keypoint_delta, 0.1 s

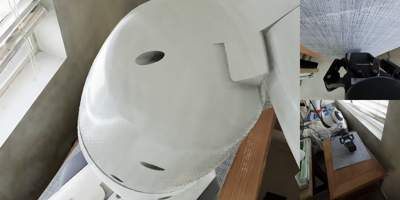R -41 719 368, 24 71 66, -94 -1 35, 77. Camera 748, 0 80 60, 100 0 0

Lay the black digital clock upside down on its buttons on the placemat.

R502499499462499514538500486
